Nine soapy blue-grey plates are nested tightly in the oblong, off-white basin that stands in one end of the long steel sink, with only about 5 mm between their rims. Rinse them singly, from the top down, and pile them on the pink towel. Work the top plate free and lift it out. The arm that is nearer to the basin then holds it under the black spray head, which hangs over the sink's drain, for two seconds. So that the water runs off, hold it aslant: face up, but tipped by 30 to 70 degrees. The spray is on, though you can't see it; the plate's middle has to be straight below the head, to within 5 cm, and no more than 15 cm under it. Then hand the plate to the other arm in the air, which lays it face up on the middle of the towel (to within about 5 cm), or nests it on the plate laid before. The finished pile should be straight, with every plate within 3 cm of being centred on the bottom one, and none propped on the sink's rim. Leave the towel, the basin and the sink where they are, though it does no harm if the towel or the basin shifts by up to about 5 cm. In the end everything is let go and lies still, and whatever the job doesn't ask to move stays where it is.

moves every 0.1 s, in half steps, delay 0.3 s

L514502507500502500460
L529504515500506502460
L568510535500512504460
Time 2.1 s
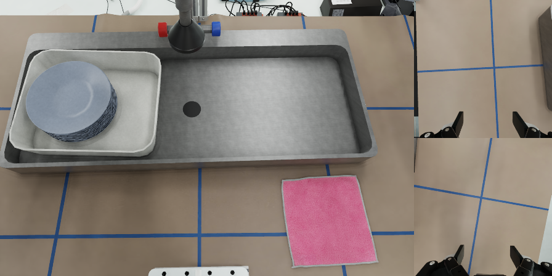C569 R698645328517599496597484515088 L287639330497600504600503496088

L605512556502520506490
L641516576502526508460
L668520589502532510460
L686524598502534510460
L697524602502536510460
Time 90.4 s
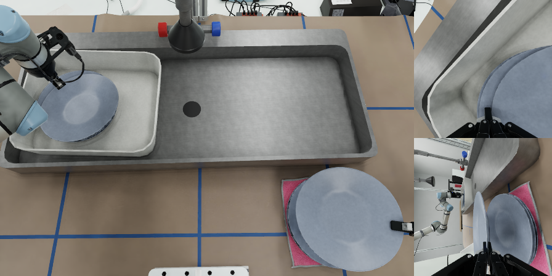C569 R613663260409537518536593492004 L384683369483597517570524433000

L596442414521492529500
L616452403530488541500
L630466396538484552500
L642474394545482560500
L649478391549480564500
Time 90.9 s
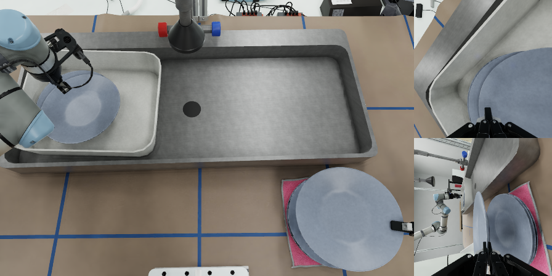C569 R613663260409537518536593492004 L394675360474594523569535437000

L653478391551480566500
L655480389551480566500
L657478389551480566500
L640482402545482558500
L622484415538486550500
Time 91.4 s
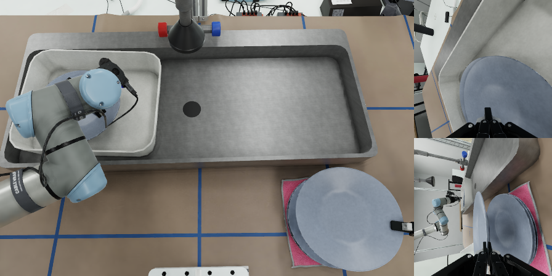C569 R613663260409537518536593492004 L415672345443573537558568456000

L585488440528492535500
L556492462517496523500
L531496479509498512500
L515498487504500506500
L508500494
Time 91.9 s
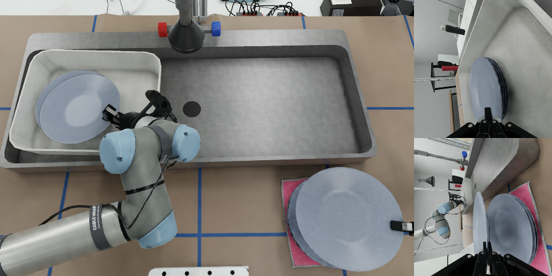C569 R613663261409537518536593492004 L433669332423547544540588476000

L504502496
L504502496
L502502498
L502502498
hold
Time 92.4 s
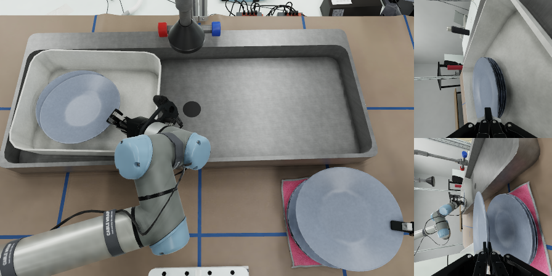C569 R613663261409537518536593492004 L435669331422544545538590478000

L502502498
L502502498
L502502498
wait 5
R500508500 L500506500500500498524
R500516500 L498514498498500496524
R500536500 L496526500498500494524
R500552498 L492536498496500492524
R498568496 L484538505498498498512
R498576494 L476534509500498502500
R498572494 L469528515502498508500
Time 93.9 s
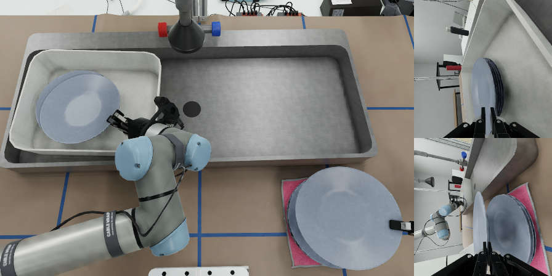C569 R614665261409537518536593492004 L435671331423546544540589478024

R498564494 L461524520504500510500
R498548496 L463518520506500510500
R498534496 L467514517504500510500
R498522496 L477510513504500506500
R498512496 L482506509
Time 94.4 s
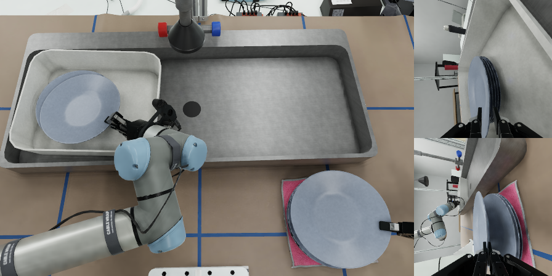C569 R614676261409537518536593492004 L432675332422544544538590478024

R498506496 L488502505
R498504496 L492502504
R498502496 L492500502
R498502496 L494500502
R500500496 L494500502
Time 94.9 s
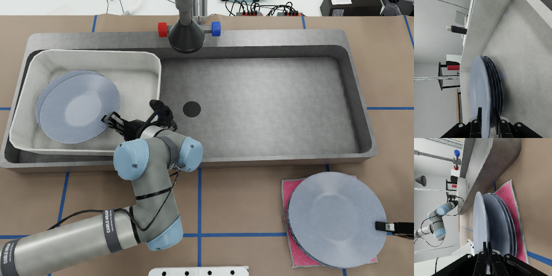C569 R614678261409537518536593492004 L430677334421541545536591480024

R500500496 L494500502
R500500496 L494500502
R500500494 L494500502
R500500496 L494500502
R500502496 L496500502
R500502496
R500502496
R498500496
R498500496
R498500496500500498528 L502500500500500500476
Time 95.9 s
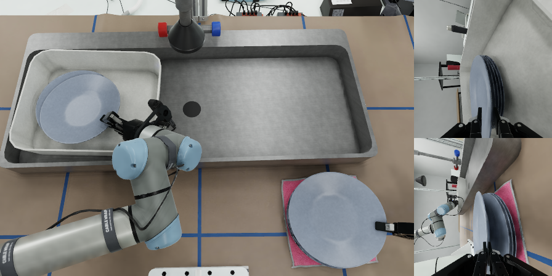C569 R614678261409537518536593492004 L429677334421541545536591480024

R498502496500500496528 L502500500500500500476
R500504496497500484528 L502500500500500500476
R500508498495500472528
R500512498490500454521 L502498500500500500488
R502516500487500438506
R504516500485500429500 L502486498500500502500
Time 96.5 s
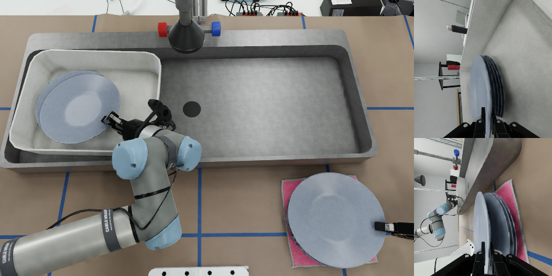C569 R613678260410540518539592492026 L429677334421541545536591480004

R508518500483500423500 L504474498502500504500
R516514497485500427500 L510442496502508506497
R524512495485500435500 L520414495504516508497
R542504492490502450500 L542388488502534504497
R556496490493502466500 L561372481498548500497
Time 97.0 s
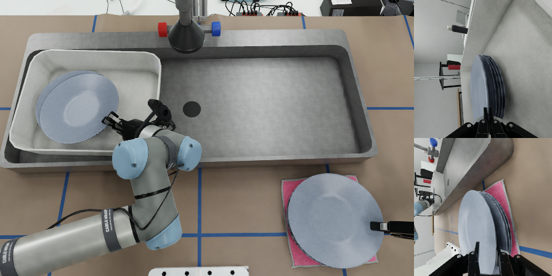C569 R613681260429569514567573486032 L429675334420540545535592480004

R568470495497502484500 L587368474492562494497
R574448501500502498500 L609368469488572491497
R561414529503504514500 L625372469483578487497
R544388556505508526500 L635374468481580485497
R500380590507516534500 L639380476475580485497
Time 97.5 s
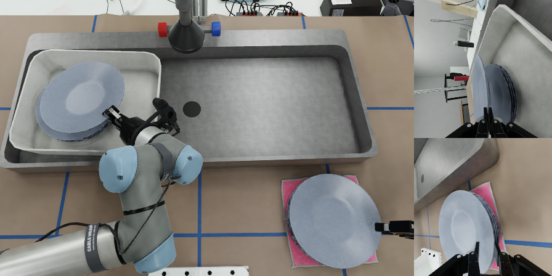C569 R620680260444582511580557483032 L438658332432541561529591472004

R459380616508522538500 L639386484471580487497
R406392632508530536500 L640394498463578488497
R370402642505534534500 L638400508460576490497
R344410645505538532500 L637404516456576492497
R330416648503540530500 L639404522456574492497
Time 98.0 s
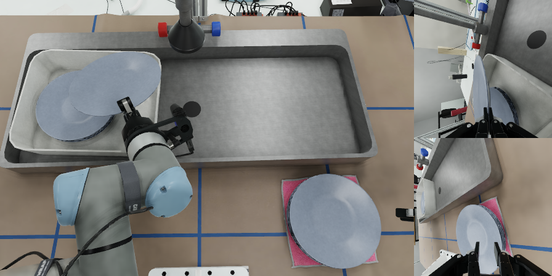C569 R621664271433572518569569479032 L458640329465554577520584450004

R322420646503542530500 L635408522456572492497
R318422646501542530500 L629414520458568492497
R316422646501544530500 L605428517466556493497
R314424644501542530500 L585442512474546493497
R314426642501542528500 L556460508484530495497
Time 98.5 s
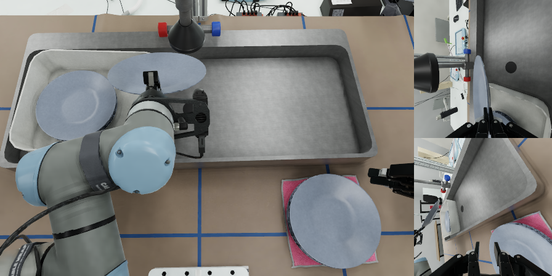C569 R596651293428560534552580469032 L478627331495573569500569427004

R314426642501542528500 L534474505490518496497
R322430636501540528500 L520484503496510498497
R329432628501538526500 L510492502
R360444604501532522500 L506494502
R389456581501526518500 L504496500
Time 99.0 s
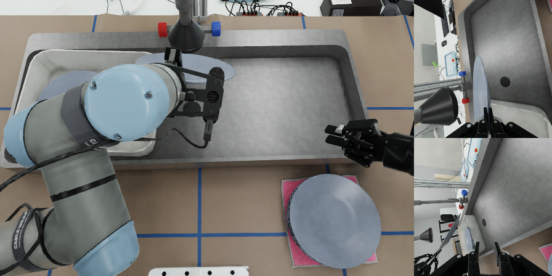C569 R569640316429549551531586461032 L488621333509580560487560421004

R426474551498516510500 L502496500
R455486530498510506500 L502496500
R477496515 L502496500
R488500505 L502496500
R494504500 L502496500
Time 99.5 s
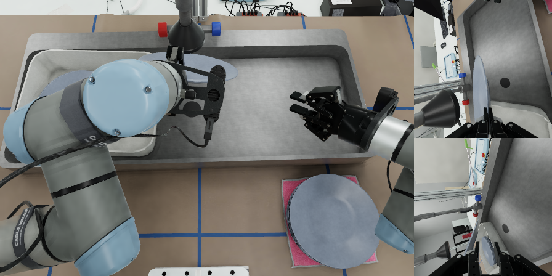C569 R551632329432541561517589458032 L488621333510580559487560421004

R498504498
R498506498
R498506498
R498506498
R498506498
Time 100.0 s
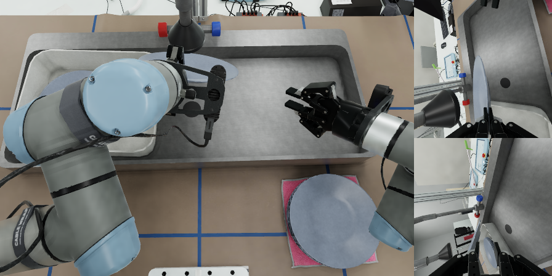C569 R550632330433541562515589457032 L488620333510580559487560421004

R498506496
R498504496
R500504496
hold
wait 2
R500500500500500500508 L506506500502502498497
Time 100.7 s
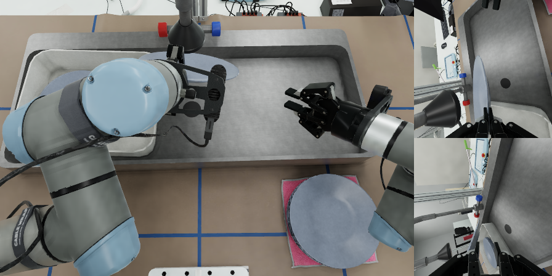C569 R550632330433541561516589457032 L488620333510580559487560421004

R500500500500500500508 L512510499504504496497
R500500500500500500508 L528522501512508491497
R500500500500500500508 L542534500519512487497
L562548501529518483497
L578558501537524476497
L590564500543526474497
L596570498545528472497
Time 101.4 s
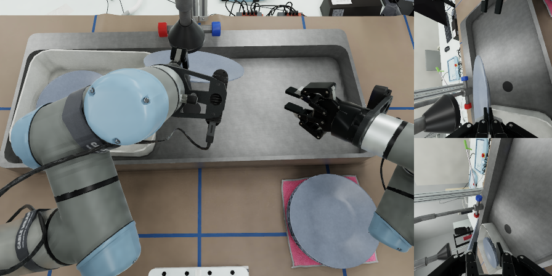C569 R550632330433542561516589457040 L493622333516576563486565426004

R496500502 L590566496543526472497
R494502504 L582562496539524474497
R483508515 L564550495531520481497
R473512527 L548540496523516485497
R462518538 L530528497516510491497
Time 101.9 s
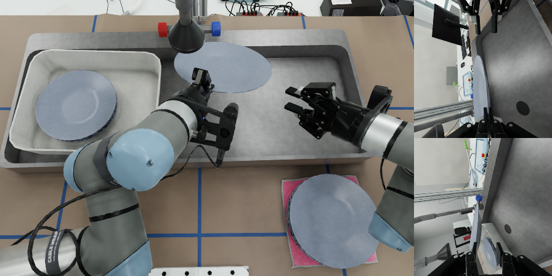C569 R550632330433541561516589457040 L507631334535556575488582444004

R452520548 L516518497510506494497
R458516548 L508512498506502498497
R464512544 L504506498
R477508531 L502504498
R487504523 L502504498
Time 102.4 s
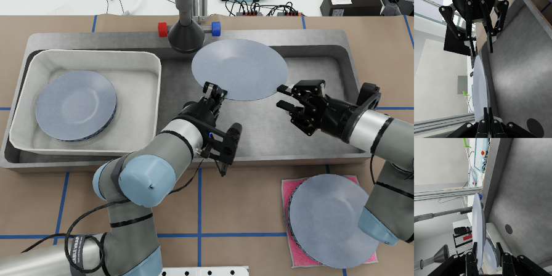C569 R544635334433542561516589457040 L512635333543546577490588453004

R495500514
R498498510
R502496508
R502496506
R504496506
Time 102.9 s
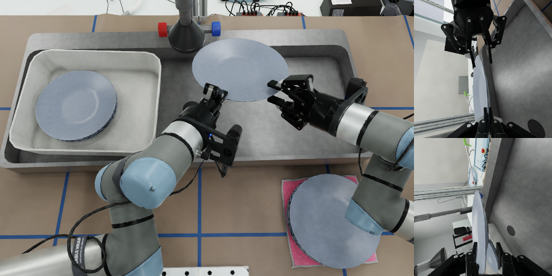C569 R541636337433542561516589457040 L512636333543546578490588454004

R504496506
R504496506
R504496506
R502496506
R502498504
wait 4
R498500500500500500460
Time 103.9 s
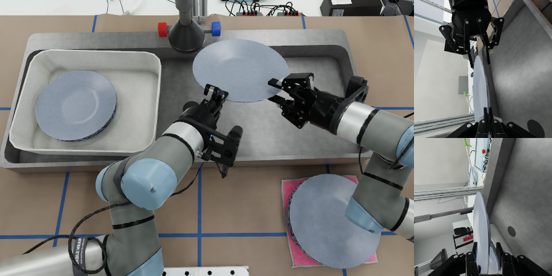C569 R541636338433542561516589457040 L513636333543546578490588454004

R498500500500500500460
R498500500500500500460
hold
R500500500500500500469
R500500500500500500483
hold
